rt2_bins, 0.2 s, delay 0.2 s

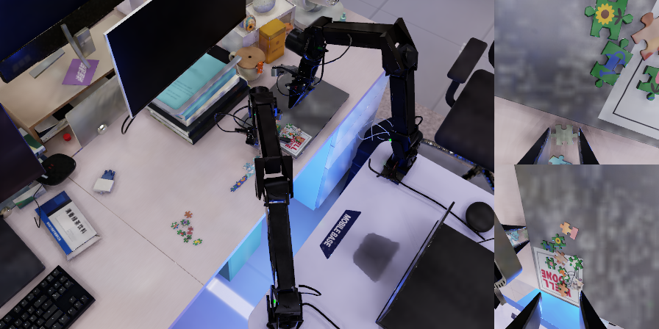R 351 -232 95, -1 50 -86, -1 -86 -50, 29. L 360 -88 13, 5 -12 -99, -93 -37 0, 21. Camera -120 610 1219, 33 -43 -84, -79 -61 0

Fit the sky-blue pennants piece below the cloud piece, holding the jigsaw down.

0 128 128 128 128 128 128 169 128 132 139 119 127 127 210
